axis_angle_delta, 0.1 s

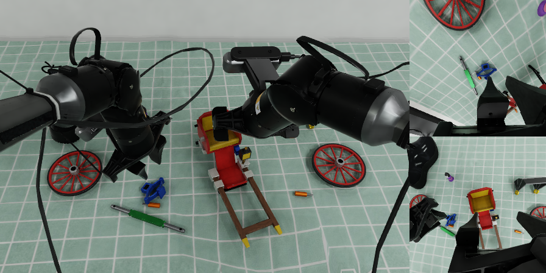R 385 -27 139, 46 18 -87, 15 -98 -12, 91. L 348 151 81, 7 -10 -99, 80 -59 11, 30. Camera 12 52 577, 63 -1 -77, -1 -100 1

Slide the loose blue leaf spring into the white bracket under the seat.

right position: 0.7 2.1 1.1; rotation: -0.28 -0.64 0.71 8.6; gripper: 9.3
left position: -0.2 1.1 -0.5; rotation: 0.17 0.21 0.96 6.8; gripper: 3.0
